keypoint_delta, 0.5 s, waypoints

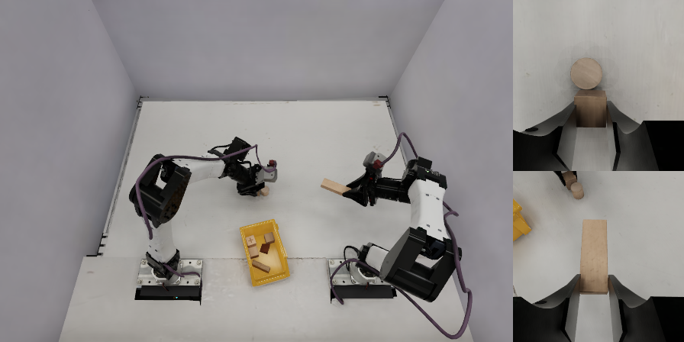R 287 795 384, -81 41 42, 49 8 87, 30. L -5 933 456, 65 76 -2, -3 0 -100, 30. Camera 963, 0 87 50, 100 0 0

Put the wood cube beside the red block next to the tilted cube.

R500500500514502526485497474 L502504501497504535495503476
